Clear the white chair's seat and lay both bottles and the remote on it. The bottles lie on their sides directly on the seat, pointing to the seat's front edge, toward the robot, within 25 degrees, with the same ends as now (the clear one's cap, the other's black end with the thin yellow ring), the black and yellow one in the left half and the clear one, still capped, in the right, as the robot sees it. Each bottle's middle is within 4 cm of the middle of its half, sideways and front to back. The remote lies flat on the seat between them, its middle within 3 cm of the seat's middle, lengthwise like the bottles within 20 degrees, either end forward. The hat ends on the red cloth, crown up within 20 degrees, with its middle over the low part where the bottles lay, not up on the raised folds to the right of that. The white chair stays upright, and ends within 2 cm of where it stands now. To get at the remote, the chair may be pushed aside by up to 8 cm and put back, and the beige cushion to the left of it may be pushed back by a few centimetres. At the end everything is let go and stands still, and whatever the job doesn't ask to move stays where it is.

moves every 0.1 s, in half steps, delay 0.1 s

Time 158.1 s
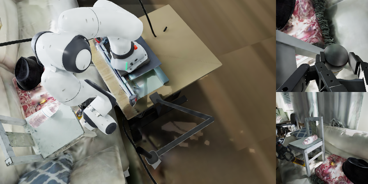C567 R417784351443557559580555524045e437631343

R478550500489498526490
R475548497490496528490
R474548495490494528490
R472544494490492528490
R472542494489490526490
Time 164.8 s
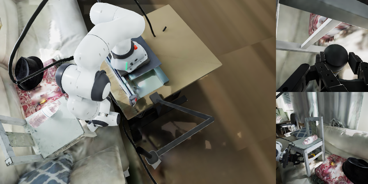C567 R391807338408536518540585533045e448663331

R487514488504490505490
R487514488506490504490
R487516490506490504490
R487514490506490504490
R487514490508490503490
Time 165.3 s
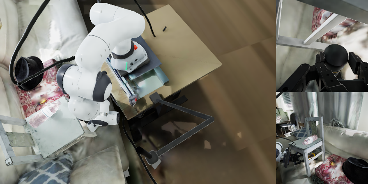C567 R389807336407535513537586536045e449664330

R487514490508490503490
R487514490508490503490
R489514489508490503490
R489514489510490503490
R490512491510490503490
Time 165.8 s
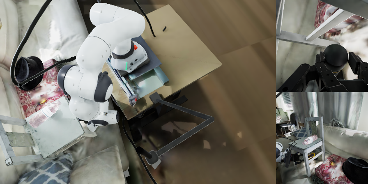C567 R388807334406534509534586539044e450665330

R490512491510490503490
R490512491510490503490
R491512493510490504490
R491512493510490504490
R491514493510492504490
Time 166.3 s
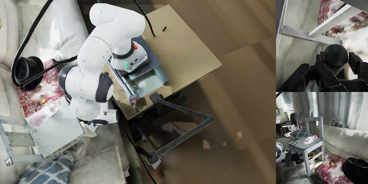C567 R387807332406533504531585543044e451665330

R491514493512492502490
R490514491512490502490
R490512491512490502490
R491512493510490503490
R491514495510492503490
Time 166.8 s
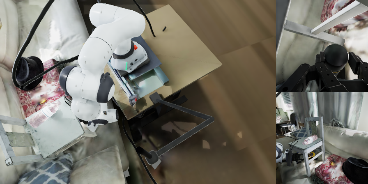C567 R386806331405532501528584547044e452665330

R491514495510492504490
R493514494512492504490
R494514496510492503490
R495514498508494503490
R494514500507496501490
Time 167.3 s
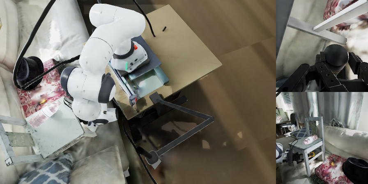C567 R385806329405531498526582551044e453666329

R494514502505498502490
R496514500505498502490
R496512500
R497510499
R498506501
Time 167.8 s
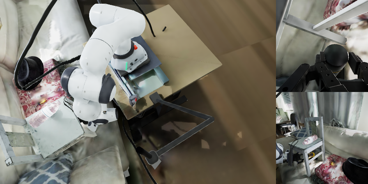C567 R385808329405530497524581553044e453667329

hold
hold
hold
R500496500
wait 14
R501498504
R501498504
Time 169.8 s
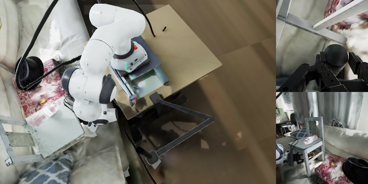C567 R384808329405530497524581553044e453668329

R500504504
R499508503504498499490
R499510503
R501510502504500499490
R504510500501502497490
R507510501500504496490
R509510501498506494490
R512510502498506494490
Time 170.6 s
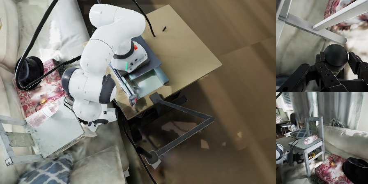C567 R384808329405530497524581554044e453668329

R513510501497508493490
R513510501497508493490
R514510503497510493490
R514510503498510490490
R515512505498510490490
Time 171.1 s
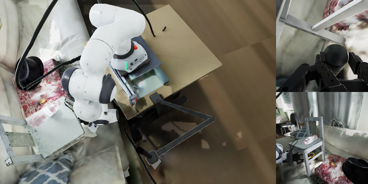C567 R386808329405530499525581552044e453668329

R513512506498510490490
R513512506498510490490
R513512506498510490490
R513512506498510490490
R514512507496510491490
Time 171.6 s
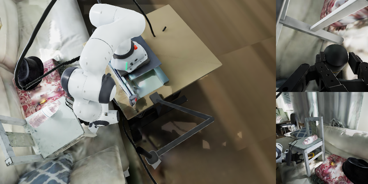C567 R387808329405532502528582550044e453667329

R514512507496510491490
R516512507496510491490
R516512507496510491490
R516512507496510491490
R516514507496510489490
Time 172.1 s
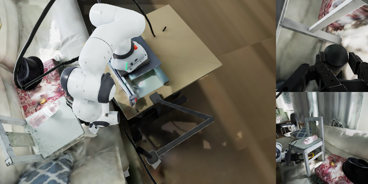C567 R389808329406533504531582549044e452666329

R516514507496510489490
R516514509496512489490
R518514508496512489490
R518514508496512489490
R518516508496510491490
